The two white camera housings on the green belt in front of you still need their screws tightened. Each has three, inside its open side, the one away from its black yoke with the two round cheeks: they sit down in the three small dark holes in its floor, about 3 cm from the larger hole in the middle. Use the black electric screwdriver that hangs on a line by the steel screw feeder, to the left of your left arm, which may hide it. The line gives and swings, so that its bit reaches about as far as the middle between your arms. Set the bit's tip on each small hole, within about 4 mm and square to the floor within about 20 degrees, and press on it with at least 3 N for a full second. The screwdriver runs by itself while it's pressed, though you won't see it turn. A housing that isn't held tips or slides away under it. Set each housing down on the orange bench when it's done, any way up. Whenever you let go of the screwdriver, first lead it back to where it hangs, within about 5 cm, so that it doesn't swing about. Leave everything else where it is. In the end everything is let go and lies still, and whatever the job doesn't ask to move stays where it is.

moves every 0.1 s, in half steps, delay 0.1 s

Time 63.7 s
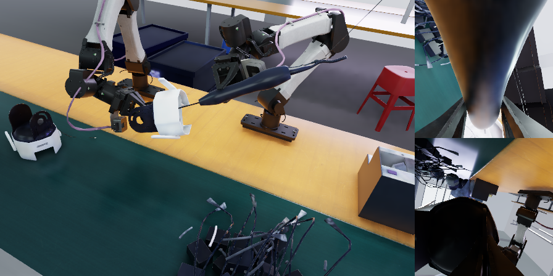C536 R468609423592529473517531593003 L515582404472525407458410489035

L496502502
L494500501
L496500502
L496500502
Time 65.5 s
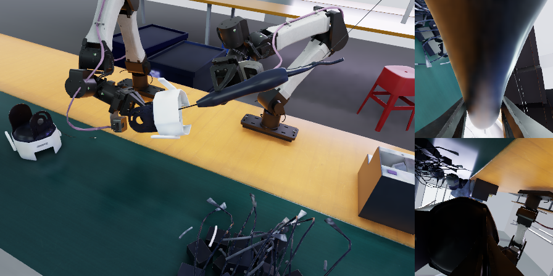C536 R468609423592529473517531593003 L514583404473525407458410488035

L496496504
L487498507
L479498508
L475498508
L479494506
R504500500 L477496506
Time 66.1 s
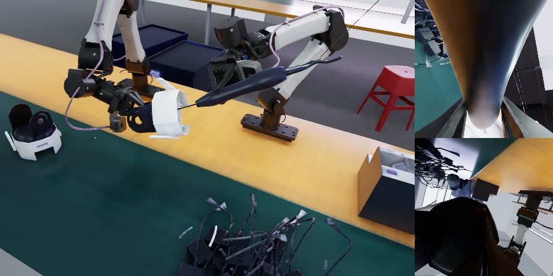C536 R467609423592529473518531593003 L514583404474524407458410489035

R506500501 L473496508502504504490
R506498501 L469496507502504504490
R508498503 L465496509501506506490
R508496503 L469494509503508506490
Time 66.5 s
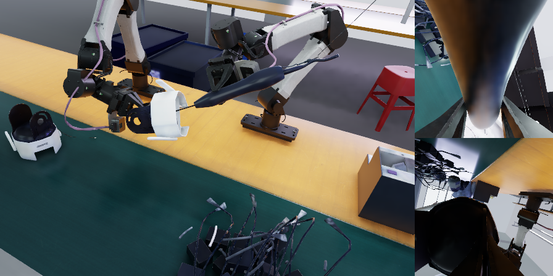C536 R466610422591531472519531593003 L513584404477524406457411488035

R510496503 L471494509503510508490
R512494503498496498498 L471492509503512508490
R512494505498494496498 L473492510503512508490
R512494503498496496498 L473492510503512508490
R510494503498496498498 L473492510503512508490
R510494503496496498498 L471494509503512508490
R510494503 L471494509503512506490
R510494503 L483492508503512506490
R510494503 L495488506503512508490
R510494503 L502490504503512506490
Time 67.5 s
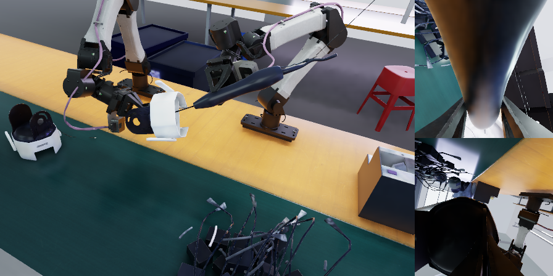C536 R466610422591531472519531593003 L512584404478524406456411488035

R508496503 L504490504503512506490
L504496504503512506490
R496500502 L502500504504512504490
R492504499 L504504504504510502490
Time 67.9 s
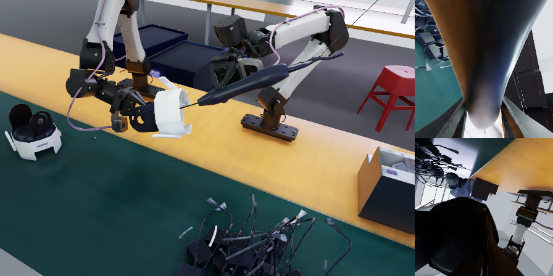C536 R468609423592529474517532593003 L515582404476523406458410488035

R490506499 L506504503504508500490
R490506499 L506504503504508500490
R490508497504504502498 L506506503504506498490
R488508497504504502498 L504510502504504496490
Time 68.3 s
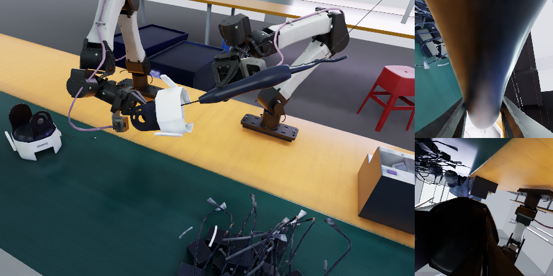C536 R469608423593528474516533593003 L515581404473523406461409489035

R490508497504504502498 L504512502503502494490
R490508497504504502498 L506514501503502494490
R492508499504504502498 L506514501503502494490
R494506499 L504512500503502494490
R494506499 L502510502503502494490
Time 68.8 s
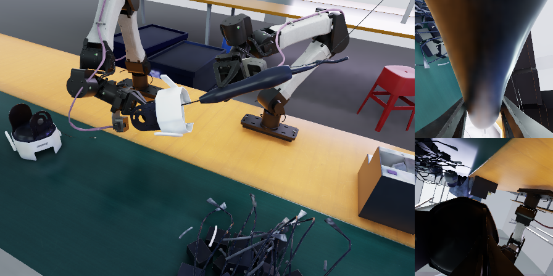C536 R469608423593528474516533593003 L516581404472523407461409489035

R494506499 L500506502
R496506500 L500506502
R496506500 L498504500
R496506500
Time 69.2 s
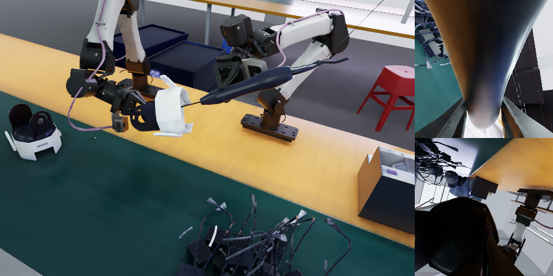C536 R469608423592528474516533593003 L516582404473525407459409488035

R498504500
hold
hold
hold
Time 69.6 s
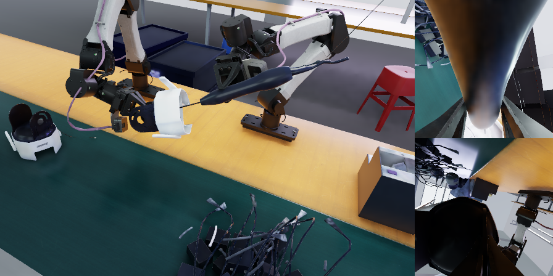C536 R468609422592529473517532593003 L516582404472525407459410488035

hold
L496500500
L492500499
L492500499
L494498501
L496494502
L496492502
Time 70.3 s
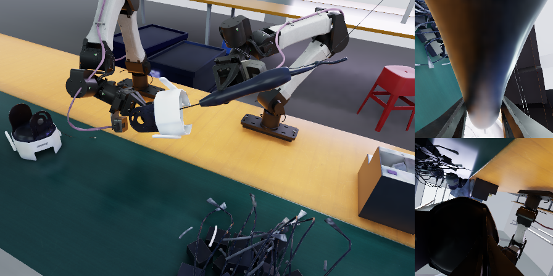C536 R468609423592529474517532593003 L516583404473526407458410488035

L496494502
L496494502
L496492502
L498492500
L498492500
L500492498
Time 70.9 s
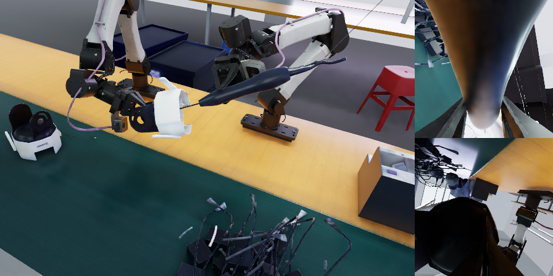C536 R468609423592529474517532593003 L515583404472526408458410488035

L500494498
L500494498
L502496498
L502496498
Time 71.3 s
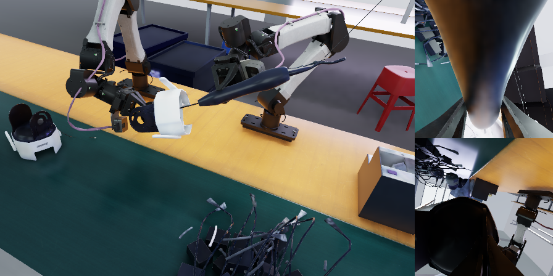C536 R468609423592529474517532593003 L515583404472525407458410488035

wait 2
L498498500
L496498502
L496498502
L496496502
L498494500
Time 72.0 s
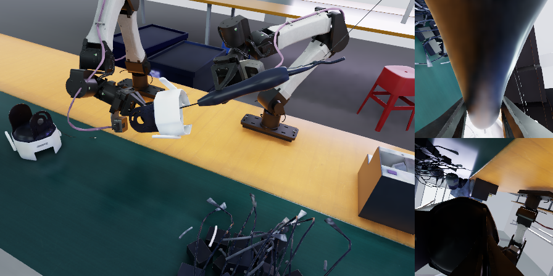C536 R468609423592529474517532593003 L515583404472525407458410488035

L498494500
L498494500
L498494500
L498494500
L498494500
L490494501
L484496500
L478498502
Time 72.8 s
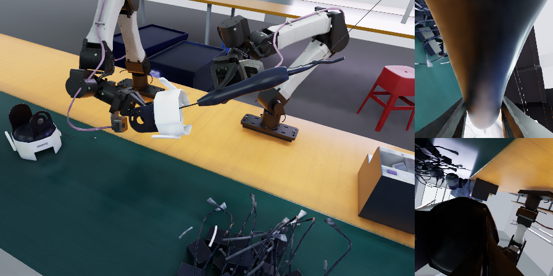C536 R468609423592529473517532593003 L514583404472525407458410488035

L482496502
R504498502 L482496502
R506496503 L480498504
R508496503 L473500506502504504490
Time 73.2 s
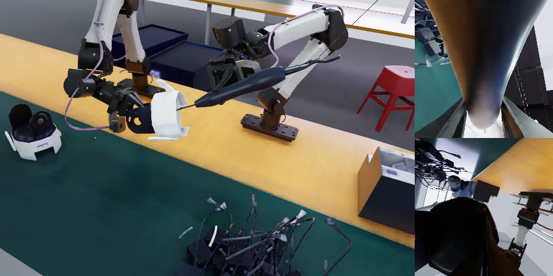C536 R467610422591530472519531593003 L513584404474525407457411488035

R508496503 L471496505501504506490
R508494505 L473496506501506506490
R510494505 L475496506501508508490
R510494505498494498498 L477494506501510508490
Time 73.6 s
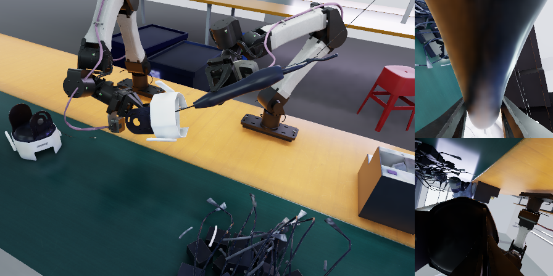C536 R466610422591531471519531593003 L512584404477524406456411488035

R510494505498494498498 L477496508503510508490
R510492503496496498498 L477498508503510506490
R510492501496496498498 L475498508503510506490
R508492499496496498498 L475498508503510506490
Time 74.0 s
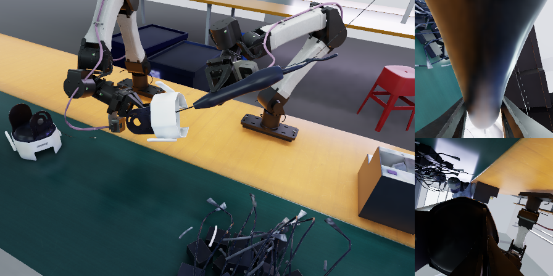C536 R466610423591531472519530594003 L512584404477524406456411488035

R508492499494496497498 L475498508503510508490
R508492499496496498498 L477496508503510508490
R508492499496496498498 L489494507503510508490
R508492499496496498498 L497494506503510508490
R508492499496496498498 L503494506503510506490
R506492499 L506494505503512506490
R500494498 L506500505503512506490
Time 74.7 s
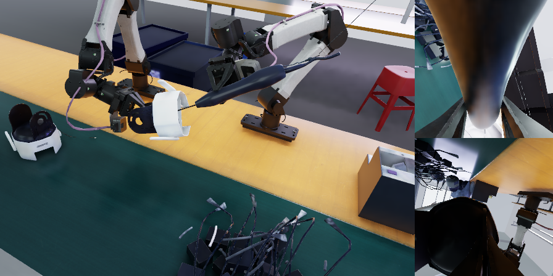C536 R468610423592530473517531594003 L514583404477524406457411488035

R494498495 L506506505504512504490
R490502495 L508510505504510502490
R490504495 L510510503504508500490
R488506495502506502498 L506512503504506498490
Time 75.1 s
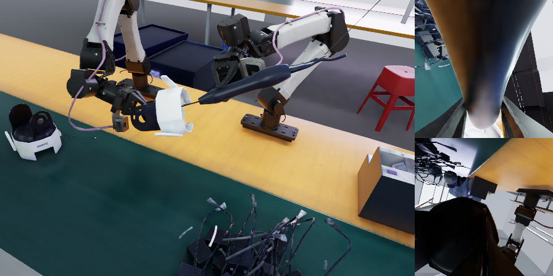C536 R469608423593528475515533593003 L515581404474523406460409489035

R488508495504506502498 L504514502504506496490
R488508495504506502498 L504518500505504494490
R490508497504504502498 L506518501505504494490
R490508497504504502498 L504518500505504494490
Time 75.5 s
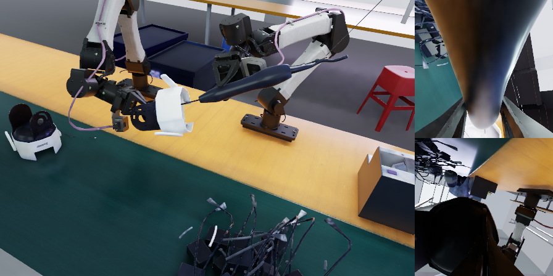C536 R469608423593528475516533593003 L515580404473523406461409489035

R492508497 L504518502505504494490
R494508499 L504518502505504494490
R494508499 L502516502503502494490
R494508499 L500514502503502494490
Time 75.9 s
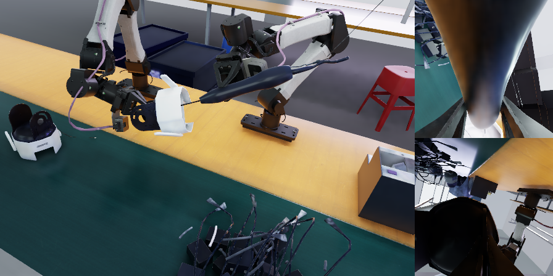C536 R469608423593528475516533593003 L516581404472524407460409489035

R496508500 L498508502
R496508500 L498506502
R498506500 L498504500
R498506500
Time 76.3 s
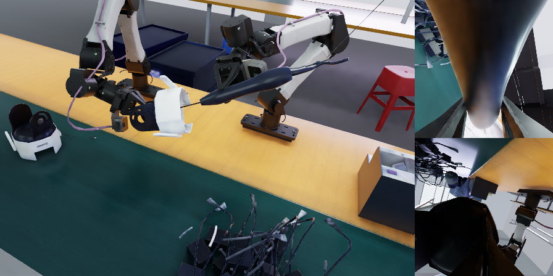C536 R468608423592528474516533593003 L516582404472525407459409488035

R500504500
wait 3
L496500502
L490500503
L486500505
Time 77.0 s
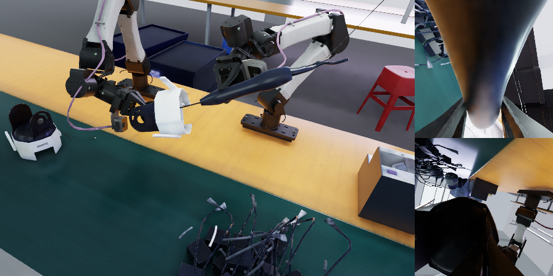C536 R468609423592529474516532593003 L516582404472525407459410488035

L488500503
L494494499
L496488500497498506490
R502496502 L498486500497498506490
